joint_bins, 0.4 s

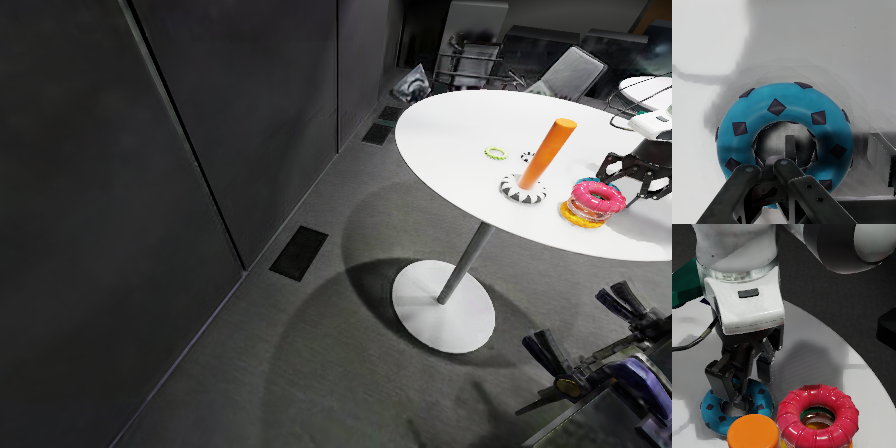R joints -62 37 23 -123 -34 155 -119, 445 -319 14, 0 0 -100, -95 -30 0, 57. Camera 282 521 452, 62 -29 -73, -42 -91 0

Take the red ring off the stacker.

107 92 156 109 151 111 115 163
